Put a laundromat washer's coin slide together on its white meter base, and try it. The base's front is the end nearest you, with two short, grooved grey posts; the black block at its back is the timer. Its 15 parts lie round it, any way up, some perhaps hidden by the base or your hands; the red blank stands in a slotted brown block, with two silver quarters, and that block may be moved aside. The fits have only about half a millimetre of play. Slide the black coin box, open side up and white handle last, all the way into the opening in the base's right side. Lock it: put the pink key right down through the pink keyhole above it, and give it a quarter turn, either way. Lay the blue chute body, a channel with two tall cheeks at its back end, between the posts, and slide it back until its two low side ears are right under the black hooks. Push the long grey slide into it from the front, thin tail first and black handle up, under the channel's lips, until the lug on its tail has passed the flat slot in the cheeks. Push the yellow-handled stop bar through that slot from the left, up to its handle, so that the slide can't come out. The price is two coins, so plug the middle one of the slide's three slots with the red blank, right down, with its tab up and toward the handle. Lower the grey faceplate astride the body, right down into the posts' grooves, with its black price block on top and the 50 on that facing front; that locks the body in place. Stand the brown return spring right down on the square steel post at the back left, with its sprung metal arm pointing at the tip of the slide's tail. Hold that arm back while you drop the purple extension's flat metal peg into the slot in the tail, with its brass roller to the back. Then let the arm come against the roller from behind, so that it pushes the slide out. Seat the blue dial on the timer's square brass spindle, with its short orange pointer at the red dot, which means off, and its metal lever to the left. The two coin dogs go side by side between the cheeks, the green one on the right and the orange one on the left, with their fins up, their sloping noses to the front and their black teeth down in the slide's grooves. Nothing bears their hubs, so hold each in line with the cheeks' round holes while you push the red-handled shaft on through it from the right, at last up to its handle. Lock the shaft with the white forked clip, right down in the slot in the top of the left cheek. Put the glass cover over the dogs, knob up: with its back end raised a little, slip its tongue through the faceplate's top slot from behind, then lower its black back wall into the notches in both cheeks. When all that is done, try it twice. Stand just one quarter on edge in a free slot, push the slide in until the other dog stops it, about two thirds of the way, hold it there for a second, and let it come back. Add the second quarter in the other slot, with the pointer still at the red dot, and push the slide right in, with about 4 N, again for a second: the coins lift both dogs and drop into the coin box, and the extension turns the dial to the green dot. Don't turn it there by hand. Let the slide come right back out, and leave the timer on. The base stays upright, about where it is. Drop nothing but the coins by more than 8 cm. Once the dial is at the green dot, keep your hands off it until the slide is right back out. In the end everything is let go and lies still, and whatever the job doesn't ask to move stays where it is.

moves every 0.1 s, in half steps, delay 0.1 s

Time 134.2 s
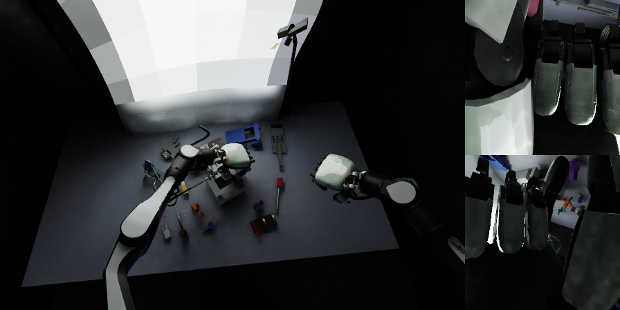C563 R569694310465583456565487425025 L498728336533575442587499549012

L490504497
L494504500
L500502500
L502500502
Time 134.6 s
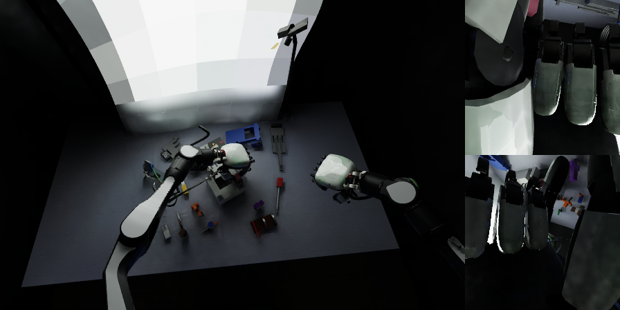C563 R569694310465583456565487425025 L498728336534574442587499549012

L501498506
L503500506
L505500506
L502504502
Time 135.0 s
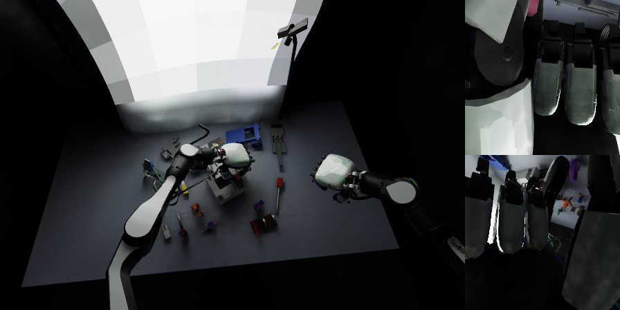C563 R569694310465583456565487425025 L498728336533573440588500548012

L500506498
L496508498
L496508498
L496506500
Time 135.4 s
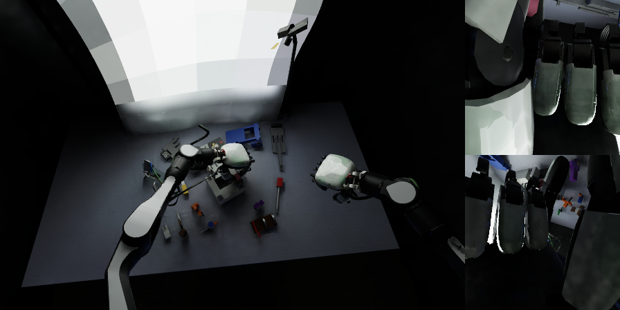C563 R569694310465583456565487425025 L498728336533574441587499549012

L496506500
L496506500
L498506500
L498506500
L496506500
L496506500
L498506500
L496506500
L498506500
L498506500
L498506500
L496506500
L496506500
L498500502500500502517
L500494504502498502517
L500494502504498502513
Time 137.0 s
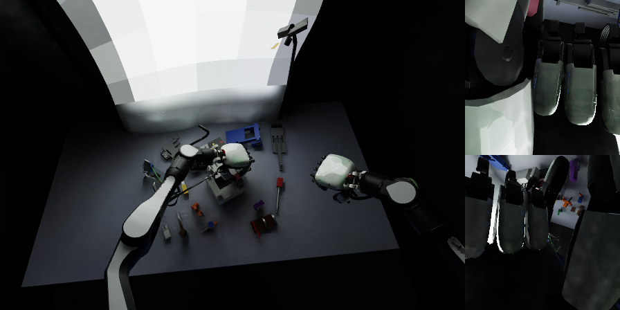C563 R569694310465583456565487425025 L498729336533574441587500549015

L498490504506500502508
L498486502511500507507
L498484500519498510506
L500484498525496512505
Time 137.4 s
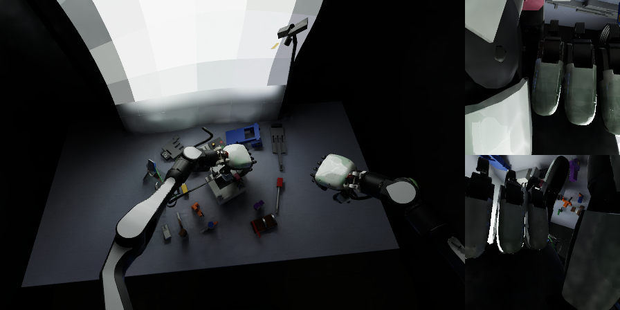C563 R569694310465583456565487425025 L498729336529581448587501550018

L500482496527496512505
L500482498516498505505
L498482500
L500482504
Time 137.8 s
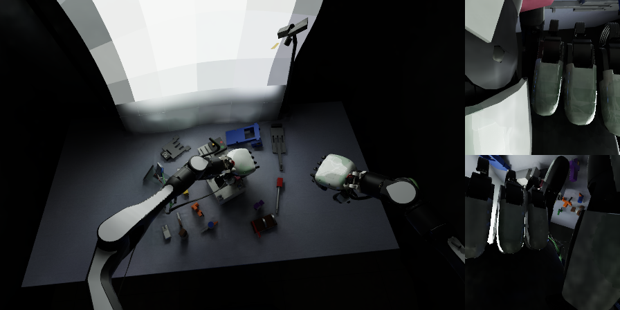C563 R569694310465583456565487425025 L499729335523588459586501551019

L500484504
L502484504
L500482504
L500484504
L501486506
